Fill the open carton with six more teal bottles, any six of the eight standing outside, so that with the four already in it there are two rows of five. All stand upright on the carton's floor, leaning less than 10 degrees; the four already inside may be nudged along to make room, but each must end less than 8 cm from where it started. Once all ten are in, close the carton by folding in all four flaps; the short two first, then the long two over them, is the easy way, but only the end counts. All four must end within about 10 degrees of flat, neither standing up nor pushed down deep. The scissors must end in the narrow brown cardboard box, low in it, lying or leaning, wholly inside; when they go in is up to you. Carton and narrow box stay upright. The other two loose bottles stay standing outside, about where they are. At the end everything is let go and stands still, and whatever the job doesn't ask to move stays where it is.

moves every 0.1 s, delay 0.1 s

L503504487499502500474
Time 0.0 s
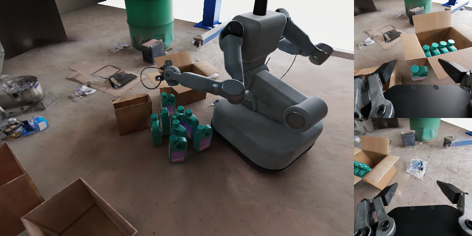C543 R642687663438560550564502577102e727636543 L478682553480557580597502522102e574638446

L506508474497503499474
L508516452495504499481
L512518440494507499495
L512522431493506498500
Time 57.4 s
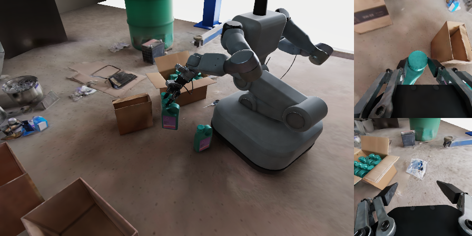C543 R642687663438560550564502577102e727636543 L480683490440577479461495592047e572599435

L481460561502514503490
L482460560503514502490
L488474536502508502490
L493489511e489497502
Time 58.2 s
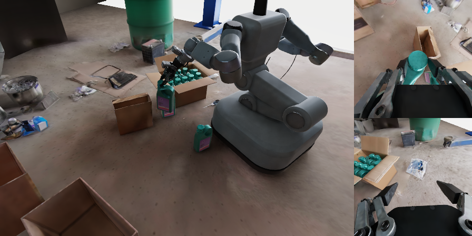C543 R642687663438560550564502577102e727636543 L473670511436576491477492597047e555602437

hold
L496494512500504500490
L491489524499508500490
L483480540499513500490
L478475552499516500490e452493516
L474471558500517502490e448490521
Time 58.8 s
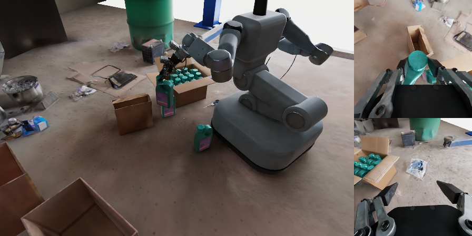C543 R642687663438560550564502577102e727636543 L468663528436577502495493600047e544601441

L475473558499518501490
L480476560499517501490
L482476563499515501490
L492484565499512501490
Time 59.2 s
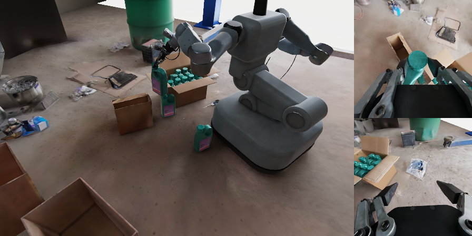C543 R642687663438560550564502577102e727636543 L461654554439577517521495598047e522599454

L498488566499510502490
L507497567499509500490
L509501566499507500490
L510505565498506501490
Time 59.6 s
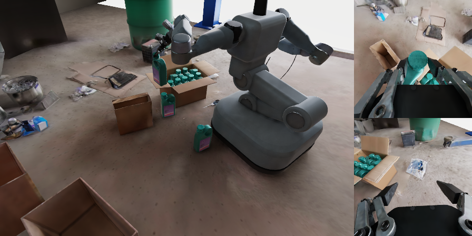C543 R642687663438560550564502577102e727636543 L463651582441577524533496594047e502596475

L511509565498506501490
L510511565498507500490
L509512563498507500490
L509513561498506501490
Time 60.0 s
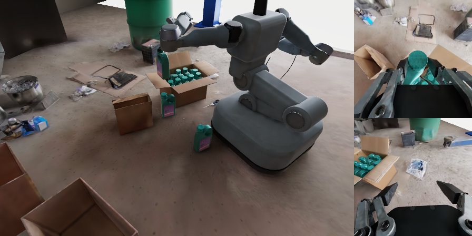C543 R642687663438560550564502577102e727636543 L468655610443577529543498590047e491593501

L509515559498505501490
L506512545498504500490e496488547
L501509531499502501490e499485532
L496502514
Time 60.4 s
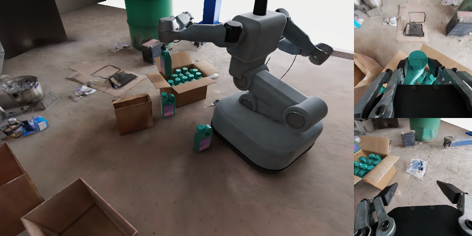C543 R642687663438560550564502577102e727636543 L472660630445577531549500587047e488591520

L497500503
L497498499
L498498500
L498499499
L498499499
L498499499
L498499499
L498498499
L498498499
hold
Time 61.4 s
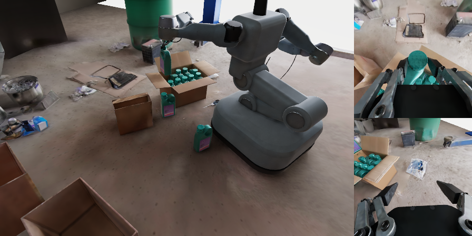C543 R642687663438560550564502577102e727636543 L471660631444577531549500587047e488590523

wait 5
L500513501
L500527501
L502540499
L502542499
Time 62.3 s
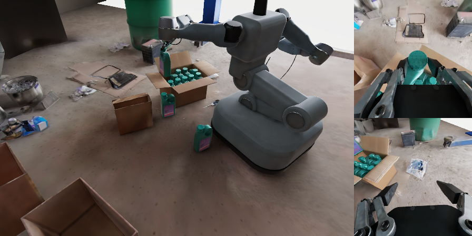C543 R642687663438560550564502577102e727636543 L471668631443576531549500587047e488592525

L502551499e500507512
L502559499e501508515
L501563497
L501564497
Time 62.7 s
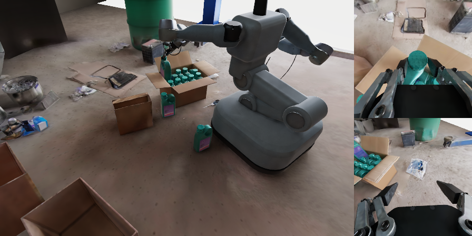C543 R642687663438560550564502577102e727636543 L471689632444576532549500587047e488597530

L501565497
L501565496e505515525
L500554496e505508525
L498542496
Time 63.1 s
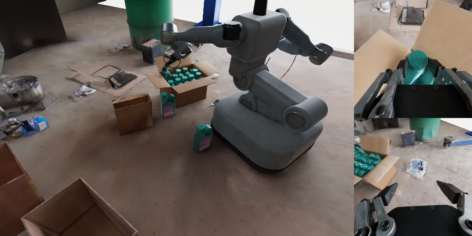C543 R642687663438560550564502577102e727636543 L472713631444577532549500587047e489604538

L498530498
L501526498
L501514500e503497513
L501506500e501492510
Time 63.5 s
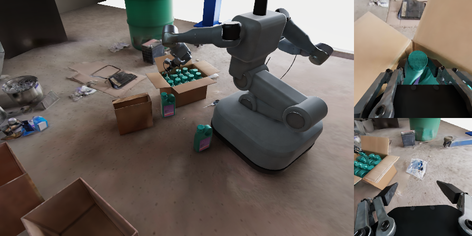C543 R642687663438560550564502577102e727636543 L472723630444577531548500587047e491607542

L498499502
hold
hold
hold
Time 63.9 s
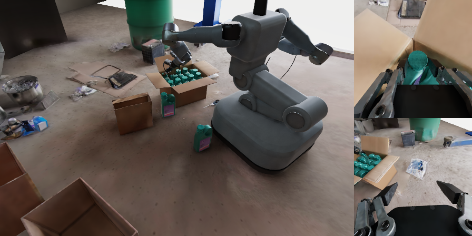C543 R642687663438560550564502577102e727636543 L471723631444577531549500587047e491606544

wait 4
R500500500500500500460 L501500500500500500514
R500500500500500500460 L501500500500500500510
R500500500500500500460 L500500500500500500508
R500500500500500500460
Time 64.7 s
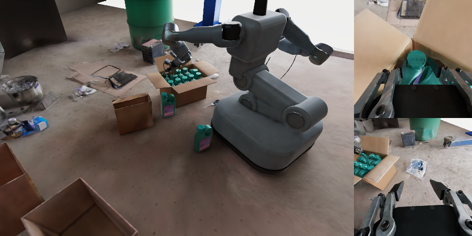C543 R642687663438560550564502577061e727636543 L471723631444577531549500587056e491606544

R500500500500500500460
R500500500500500500460
R500500500500500500468
R500500500500500500482
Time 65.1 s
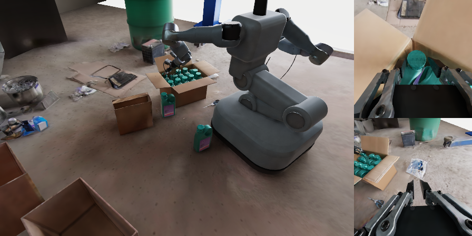C543 R642687663438560550564502577003e727636543 L471723631444577531549500587056e491606544

hold
hold
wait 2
R490507493501497501500 L502487499
R481515486503493503500 L503474498
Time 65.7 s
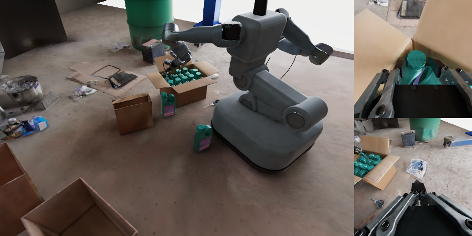C543 R641687663437559550563501578000e727636543 L472721631444577531549501587056e491604543

R467528475503488505500 L506461498
R459537468503485506500e504504511 L510456497e496469489
R453540464502484508500 L518447495e496465485
R453541463502483508500 L522442490
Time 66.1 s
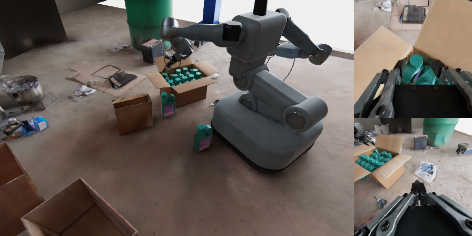C543 R625699652423549540546500589000e727639547 L474704629443577530548501588056e489594538

R452541464502483508500 L527442488
R452541465502483508500 L528442490
R453539469502485508500 L523454494
R454537474501487507500 L516466496
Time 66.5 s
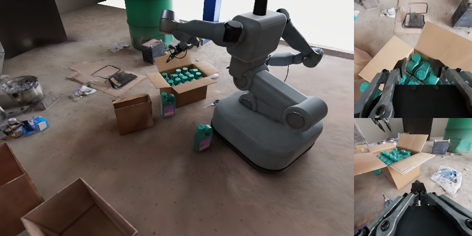C543 R606714638410538521523500597000e723649555 L484682624444577531548501588056e489585532

R455529487500492504500 L508484497
R456522498500497502500 L503494500
R464507504 L502500499e501492501
R473498504 Le502490502
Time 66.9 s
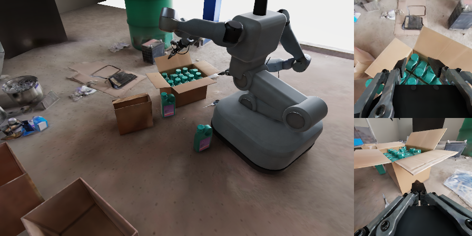C543 R589723635407535515516501599000e716660561 L485678623444577531548500588056e489581530

R485478503
R492461500
R490452496
R484451493
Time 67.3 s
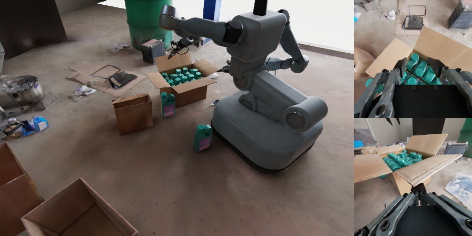C543 R584712635408535515516501599000e714661562 L486678623444577531549500587056e489579531

R473455487
R465461482 Le502491502
R458471478 Le502490502
R454479477
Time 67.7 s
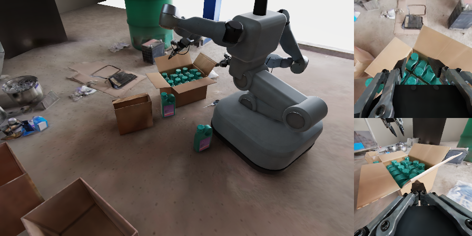C543 R572698629408536516517500599000e711663561 L486678623444577531549500587056e490578531

R453492476e479518510
R453502475e479518514
R458519476
R461529478
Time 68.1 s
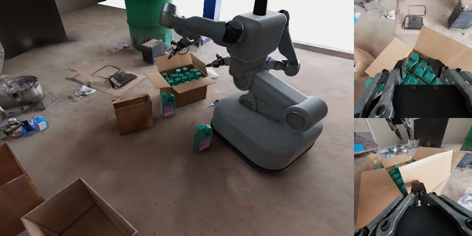C543 R554699620407534516517500599000e703669563 L486678623444577531549500587056e490577532

R471536484e484512514 Le502493501
R480537488e491509520 Le502493501
R489533492
R494526495
